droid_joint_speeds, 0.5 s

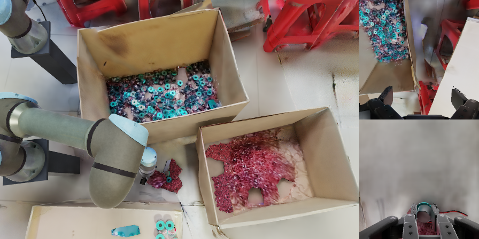R joints 68 -14 116 -189 -106 2, 401 -362 26, -16 -22 -96, 37 89 -26, 25. L joints 72 -126 111 -104 -83 -14, 377 318 825, 49 -2 -87, 3 100 0, 88. Camera 571 -405 1304, 3 25 -97, 99 -12 0

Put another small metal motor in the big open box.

[0.00, -0.18, 0.13, 0.05, 0.00, 0.00, 1.00, 0.00, 0.00, 0.00, 0.00, 0.00, 0.00, 0.00]
